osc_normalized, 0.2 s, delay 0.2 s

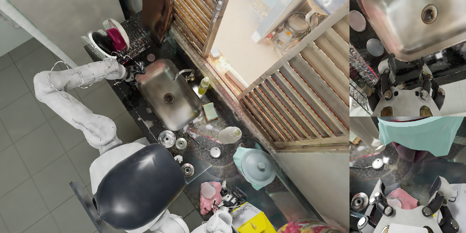R 354 -347 136, 79 22 -58, 26 -97 -1, 120. L 277 525 69, 40 -13 -91, -41 -91 -6, 58. Camera 201 4 1222, 11 15 -98, 81 -59 0

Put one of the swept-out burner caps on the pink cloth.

[0.000, 0.000, 0.000, 0.000, 0.000, 0.000, -1.00, 0.137, 0.177, -0.043, 0.016, -0.128, 0.382, -0.20]
